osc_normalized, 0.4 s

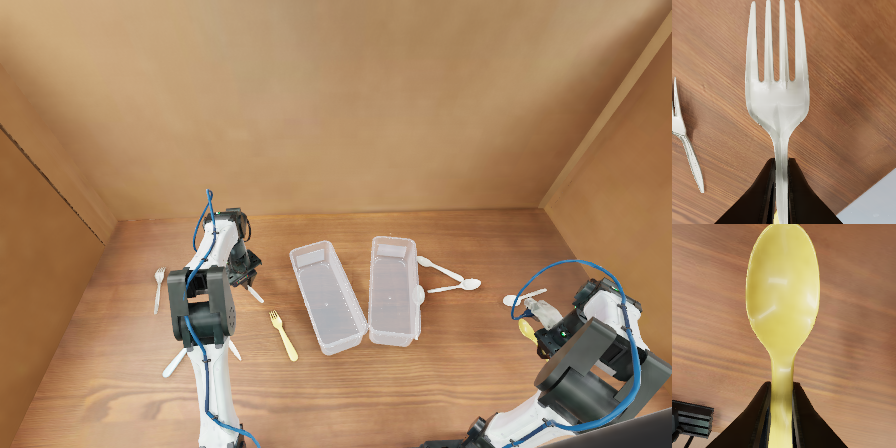R 192 -473 103, -1 1 -100, 29 -96 -1, 14. L 429 276 75, -7 -1 -100, 67 -74 -4, 8. Camera -66 52 891, 66 -4 -75, -5 -100 1

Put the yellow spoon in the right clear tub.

[0.000, 0.000, 0.000, 0.000, 0.000, 0.000, 1.00, 0.007, 0.003, 0.007, -0.005, -0.003, -0.007, 1.00]
